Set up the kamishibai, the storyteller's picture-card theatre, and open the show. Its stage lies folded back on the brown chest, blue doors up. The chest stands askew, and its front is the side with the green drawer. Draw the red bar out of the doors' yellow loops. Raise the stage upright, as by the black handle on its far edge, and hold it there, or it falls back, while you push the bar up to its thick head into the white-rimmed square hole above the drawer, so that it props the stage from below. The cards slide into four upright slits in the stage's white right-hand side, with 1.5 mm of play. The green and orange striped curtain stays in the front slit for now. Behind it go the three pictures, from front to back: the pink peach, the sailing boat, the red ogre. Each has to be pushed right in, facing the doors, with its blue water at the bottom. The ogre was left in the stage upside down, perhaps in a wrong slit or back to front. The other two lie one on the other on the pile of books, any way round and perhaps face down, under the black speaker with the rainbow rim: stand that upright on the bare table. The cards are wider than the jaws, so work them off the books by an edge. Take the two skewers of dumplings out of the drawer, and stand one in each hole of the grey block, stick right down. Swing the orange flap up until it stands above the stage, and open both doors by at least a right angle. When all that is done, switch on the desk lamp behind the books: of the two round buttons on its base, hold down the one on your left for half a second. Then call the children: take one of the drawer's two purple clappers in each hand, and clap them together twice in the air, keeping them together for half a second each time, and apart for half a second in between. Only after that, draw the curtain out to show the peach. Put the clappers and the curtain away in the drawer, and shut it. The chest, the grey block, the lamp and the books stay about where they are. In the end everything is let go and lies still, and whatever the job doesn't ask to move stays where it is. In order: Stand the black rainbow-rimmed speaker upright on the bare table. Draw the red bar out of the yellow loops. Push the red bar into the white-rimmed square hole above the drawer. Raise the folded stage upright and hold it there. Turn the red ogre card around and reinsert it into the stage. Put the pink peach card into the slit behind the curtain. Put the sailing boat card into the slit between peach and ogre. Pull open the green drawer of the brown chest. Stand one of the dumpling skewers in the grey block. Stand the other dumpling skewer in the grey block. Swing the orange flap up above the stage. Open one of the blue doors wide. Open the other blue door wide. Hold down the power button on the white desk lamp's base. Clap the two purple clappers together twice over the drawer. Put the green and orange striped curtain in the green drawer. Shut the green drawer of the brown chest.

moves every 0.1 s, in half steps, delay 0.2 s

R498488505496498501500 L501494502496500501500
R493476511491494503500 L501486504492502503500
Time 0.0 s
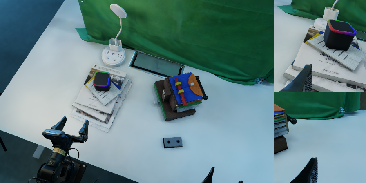C565 R581707265543519588590499457100 L433710319525520595596479480100

R491454527482488504460 L506474511482502504500
R487438541476484504460 L508464516477504506500
R487442541478484504460 L508466516479504506500
R489448551477484502475 L510470522479504506500
R488454560474482503487 L512472528475504507500
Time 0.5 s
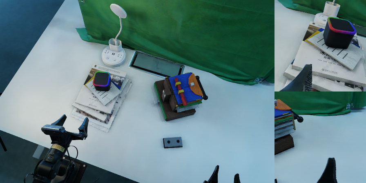C565 R579700269536529589593499462060 L434706320525529592596479481100

R488454566474482503500 L513470531476504509500
R486458573475480502500 L515472535476502509500
R484466578475480502500 L514478538476502509500
R480470581474480503500 L515480541474502509500
R486480556482486502500 L513486529483502506500
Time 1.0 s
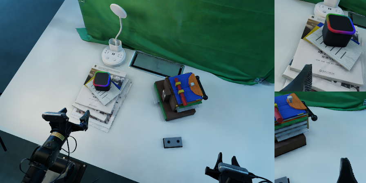C565 R577690281525545586597496474041 L436700326524545586597480483100

R485488559484486502500 L513490531483502506500
R482494568481484500500 L518492538481504507500
R477494583479480501500 L521490546478504510500
R482494562485484501500 L517494534484502508500
R479502561485484501500 L517498536481502507500
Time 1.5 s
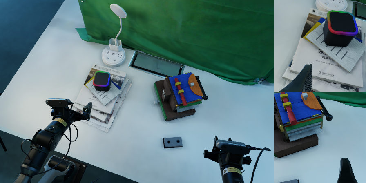C565 R574687295515557581599495486041 L438697333522558578597483485100

R476508568484484502500 L518502544479500507500
R470510581481482500500 L522502554478502510500
R477508559485486501500 L518504538484502508500
R474514558485486501500 L519508540484502508500
R469520562485484501500 L521514546480500509500
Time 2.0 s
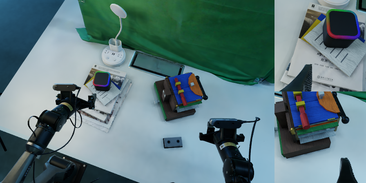C565 R570688309505567574600496497041 L442696342520569570598486487100

R463524575484480502500 L524514555479500512500
R473518554488486502500 L519514540484500508500
R470522551487486500500 L519524540483500511500
R465530557485484501500 L523522545483500511500
R460538566484482502500 L528528554479500512500
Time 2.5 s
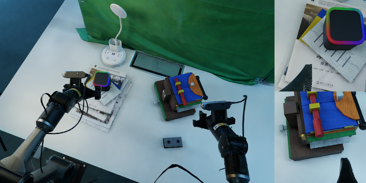C565 R564692321497574567600497507041 L446700351515579559599490488100

R470528547487486500500 L520522537484500508500
R470528541490486502500 L518524532486500509500
R471526536492488501500 L515526531488500509500
R471528538492488501500 L518526532488500509500
R474524533492490501500 L514524527489500506500
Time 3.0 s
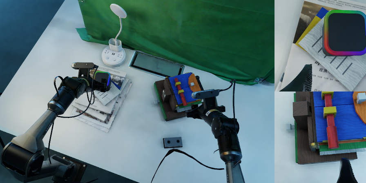C565 R559699331491580560599499516041 L450705359510586550599494490100

R478520527494490500500 L512518521491500505500
R481514519494492500500 L510514516493502505500
R485512516496492499500 L509512514493502505500
R486510514496494501500 L509512512495502504500
R486510514498494501500 L510512509495502504500
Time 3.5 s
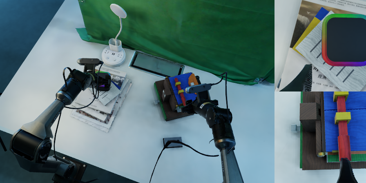C565 R555704337488583555598500521041 L452709364507589545599497490100

R485510512498494501500 L510512509495500504500
R485510512496494501500 L510512509495500504500
R489508510 L507508508
R492504507 L504506505
R493502505 L503502501
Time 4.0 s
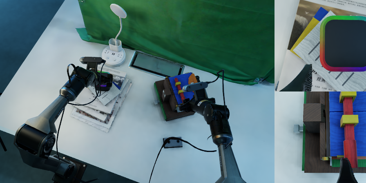C565 R553706339486584553597501524041 L453711366506591542600498491100

R493500505
R494498502
R496500501
hold
hold
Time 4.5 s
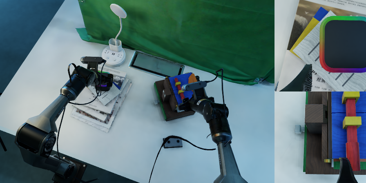C565 R552706340485584552597502525041 L453711366505591541600499491100

hold
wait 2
R498508505 L500512506501502502500
R496516512499500498500 L500524513
R493530522501502497500 L501542521501504502500
R492540531501504496500 L499554526
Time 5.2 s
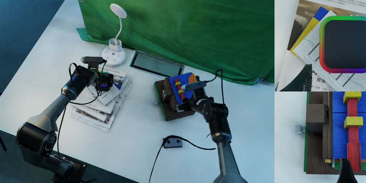C565 R552707340485584551597502526041 L454712367504591541600500490100

R494540532503504497500 L498560529
R498534529503504497500 L497554527
R502518523505504496500 L497540520
R504512518506504498500 L495532517502502499500
R505506515506504498500 L495528515
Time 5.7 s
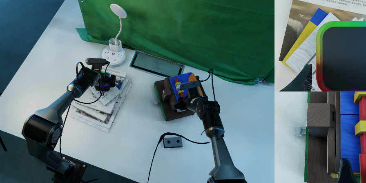C565 R549715344485585550597502526041 L455722371505591540599500489100

R507506514 L494526513
R506506511 L495524510
R504506511 L495522508
R505502509 L495522508
R505500509 L495522508
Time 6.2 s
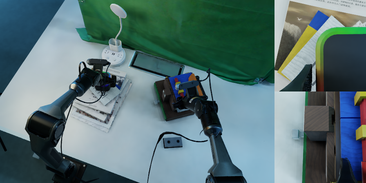C565 R549717345486585551597501525041 L455726373505591541599500488100

R505498507 L495520508
R505498507 L494514506
R505498507 L493510505
R506498506 L492506503
R506498504 L492504503
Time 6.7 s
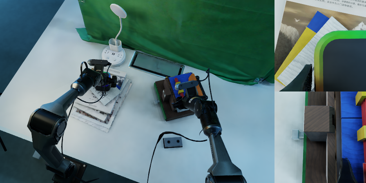C565 R549718346486585551597501525041 L455729375505591541599500488100

R505500502499500498460 L492504503502500499460
R503502501499500498460 L494504502502500499460
R502500499500500500476 L496504499502502499460
R500500500500500500485 L497504499500502500460
R500500500500500500485 L499504498500502500460
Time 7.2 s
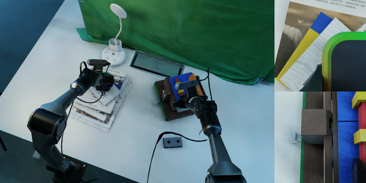C565 R549718347487584552597500524016 L454730375505591541599500489076

R500500500500500500485 L499502498500500500460
hold
hold
hold
hold
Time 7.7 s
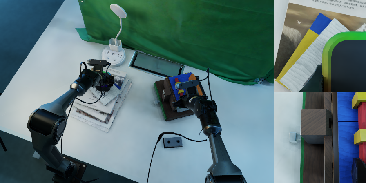C565 R549718347487584552597500524016 L454730375505591542599500487076

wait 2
R502500493 L499492498
R502500487 L499480498
R506502470 L478470504498496501490
R509502454 L456460507498492501490
R512504445 L431460516503486501490
R514504440 L420464525504484501490
R514504444 L423464528508484497490
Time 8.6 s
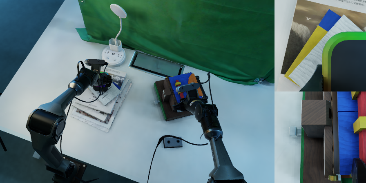C565 R550718342488584553597499524016 L450729375503592539599501490076

R514502444 L424464530508486497490
R515502441496500501490 L422464530508484497490
R514502444 L424464532510484498490
R514500444 L425464533510484498490
R512498445 L423466534510484498490
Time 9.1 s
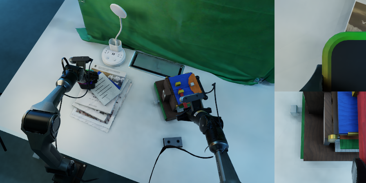C565 R553718332488585552597499524016 L432729378498592538600502502076

R513496447 L426466535510486498490
R509480461 L423470534508486499490
R509464471503502503490 L421474535508486499490
R505462477503504503490 L431476533508488499490
R502468495507514508490 L438494533508492499490
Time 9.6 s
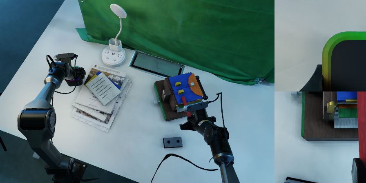C565 R555716322488585552597499524016 L416729382493592539599502513076

R500472513514524514490 L443512536508496499490
R500482513511520513490 L463504533510498498490
R500480523517524513490 L464510536513500500490
R496478531521526516490 L462514541513500500490
R495472538527532522490 L466514540513500500490
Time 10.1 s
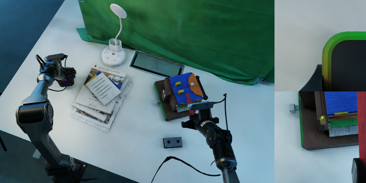C565 R556711323489581558599504513016 L403735384492593536598502518076

R495470540528532524490 L471506536513500500490
R493468539529532528490 L484492531513500502490
R490466538529530528490 L492494526511500500490
R489464536530528530490 L497500520509500501490
R489464534529526532490 L497504516
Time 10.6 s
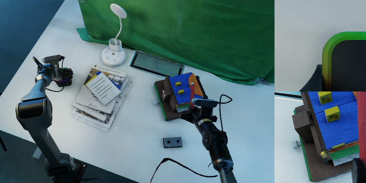C565 R555706331492568572598518494016 L398741387492592539598501518076

R487464530529524534490 L500504511
R485464529528522537490 L499506509
R482464526529520539490 L500506506
R483464523527518539490 L499506504
R485472518524516538490 L501506504499500498525
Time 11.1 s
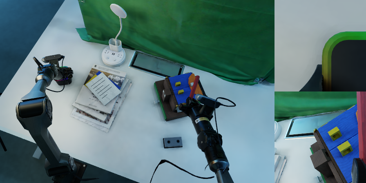C565 R552699338493551586590540483016 L398741389491590542598501518076

R487486511517508530490 L501506504499500498525
R482490509517504530490 L501506504500500500520
R477498506517504534490 L503486501
R472500506519506540490 L501470497
R472502504517506543490 L505446483
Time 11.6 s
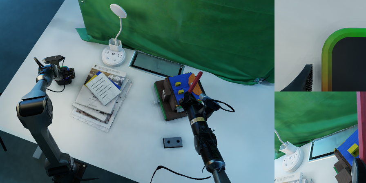C565 R549694342492536593576563482016 L398744389492591541598501517099

R473500501516504543490 L507422472
R481500500512504534490 L507430472
R480500497512502534490 L506440475
R475500494514500538490 L506450475
R471500491514498544490 L503462480
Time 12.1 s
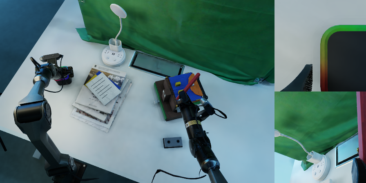C565 R544694343488523597556582487016 L399735386492590543598501517099

R469498490513496547490 L502474487
R467496486513494547490 L499484492
R467496484512494545490 L500488494
R476498487509494531490 L500488494
R481498488507494525490 L501488496
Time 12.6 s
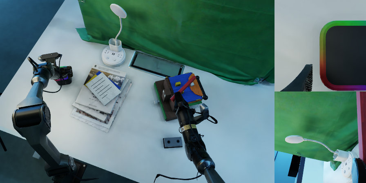C565 R538693341482510598528596495016 L399731384492590542599501517099

R483500487506494521490 L499492498
R483500487506494521490
R483500487505494519490
R484500486505494519490
R484500486505494519490
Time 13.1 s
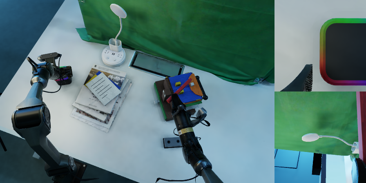C565 R534692339478502598509600500016 L399729383492591542598501518099

R488502490503496514490
R491502493503498508490
R496502495
R499502496
R501504497
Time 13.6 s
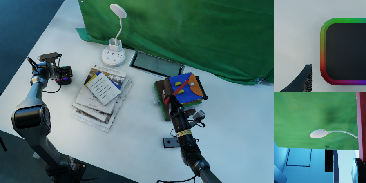C565 R532692338475497597499600503016 L399729383492591542598501518099

R501504497
R502504499
R502502499
hold
hold
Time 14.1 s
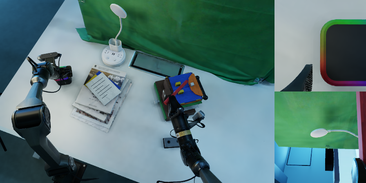C565 R532692337475496597499600503017 L399729384492590542598501518099

hold
L503494497
L504486494
L523482500505498496500
L541482508511498494500
L566486519516498492460
L583494525522498490460
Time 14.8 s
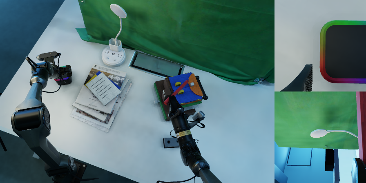C565 R532692337475497597499600503017 L400726383492590543598500519099

L590498527523498487460
L562500520516498492474
L563498516516500490487
L571496513517500488500
L588496515522500484500
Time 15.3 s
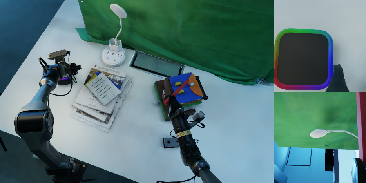C565 R532692337475497597499600503017 L414724388496584554598492520043

L571496513517500488500
L571494508516502486500
L576492504518502485500
L591490503520502480500
L571494502515502484500
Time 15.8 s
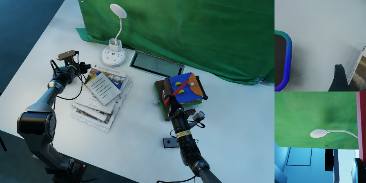C565 R532692337475497597499600503017 L428723390503578563596481519041

L571492498515504484500
L576490494515504482500
L590486491515504477500
L569490492513504483500
L570488488512506481500
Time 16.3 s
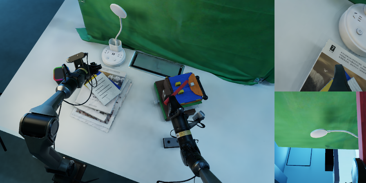C565 R532692337475497597499600503017 L443721390513569571593467515041

L577488483513506478500
L590486478514508474500
L568488482510506480500
L567486478509504478500
L571484472508506474500
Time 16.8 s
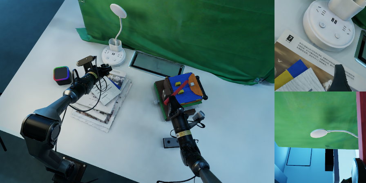C565 R532692337475497597499600503017 L458718387524561576589454508041

L583482466508508469500
L565486474506506476500
L563486469506508476500
L567484463508510476500
L577482455506510468500
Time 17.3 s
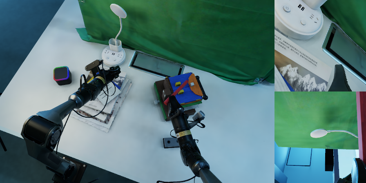C565 R532692337475497597499600503017 L471714383536552577580440503041

L560486466505508479500
L557484463505510477500
L560482455504512475500
L570480445502512470500
L574476439501516468500
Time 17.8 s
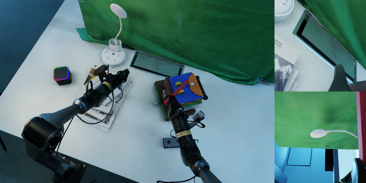C565 R532692337475497597499600503017 L483711376548543576569428497041

L571476436501516468500
L566476436501516468500
L563476433499516468500
L560474430499518468500
L554476432497518469500
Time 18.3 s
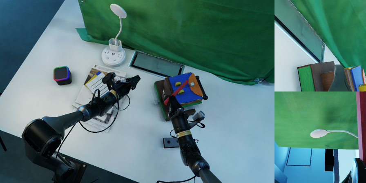C565 R532692337475497597499600503017 L497706364563531571551415492041

L550476427495518470500
L549474423495520470500
L546476426494518472500
L542476423494520472500
L539476420492520471500
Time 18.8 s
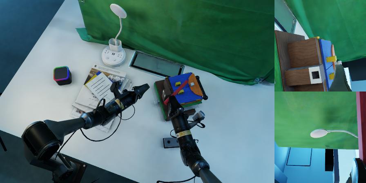C565 R532692337475497597499600503017 L507701351576519563531406490041

L532478425492520473500
L527480433494518477500
L519482442495516481500
L515486448496514482500
L513490455495512487500
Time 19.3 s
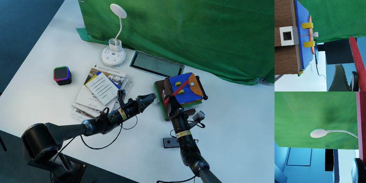C565 R532692337475497597499600503017 L514696338585508553513401493041

L512492462496510489500
L508494469497508492500
L505496473499508492500
L506496475500508494500
L505496473500508494500
